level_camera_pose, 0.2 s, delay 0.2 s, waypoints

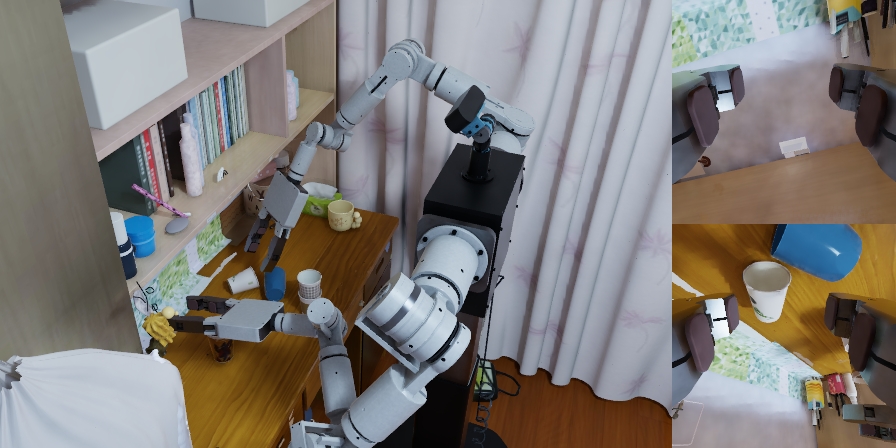R -248 1245 1623, -41 88 -25, 49 -2 -87, 101. L -423 1168 1289, -94 15 31, -34 -27 -90, 101. Base. Camera 1369, 0 56 83, 100 0 0
R438811656459588475549498413101 L394792572406515531466473410101 B500500500

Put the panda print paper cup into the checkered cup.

R435816660459590482545503411101 L394792572406516530466473410101
